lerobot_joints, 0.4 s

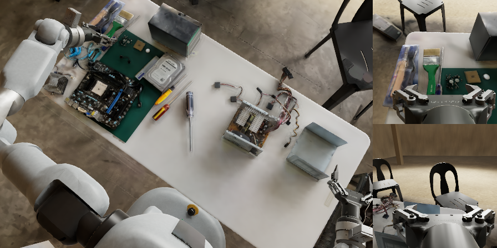R joints -81 65 45 104 20 -20 -26, 540 -339 161, 92 26 -28, 26 -96 -2, 102. L joints 81 -18 -34 -65 -58 32 26, 491 683 81, 63 0 -78, 3 -100 3, 102. Camera 139 45 1148, 21 15 -97, 58 -81 0
{"right_j1.pos": -80.8, "right_j2.pos": 65.2, "right_j3.pos": 45.1, "right_j4.pos": 103.5, "right_j5.pos": 20.1, "right_j6.pos": -19.8, "right_j7.pos": -26.0, "right_grip.pos": 100, "left_j1.pos": 81.3, "left_j2.pos": -18.1, "left_j3.pos": -33.6, "left_j4.pos": -64.7, "left_j5.pos": -58.4, "left_j6.pos": 31.7, "left_j7.pos": 25.7, "left_grip.pos": 100}

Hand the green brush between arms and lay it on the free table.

{"right_j1.pos": -80.8, "right_j2.pos": 65.2, "right_j3.pos": 45.1, "right_j4.pos": 103.5, "right_j5.pos": 20.1, "right_j6.pos": -19.8, "right_j7.pos": -26.0, "right_grip.pos": 100, "left_j1.pos": 79.9, "left_j2.pos": -16.9, "left_j3.pos": -31.6, "left_j4.pos": -62.8, "left_j5.pos": -58.9, "left_j6.pos": 32.1, "left_j7.pos": 25.1, "left_grip.pos": 100}
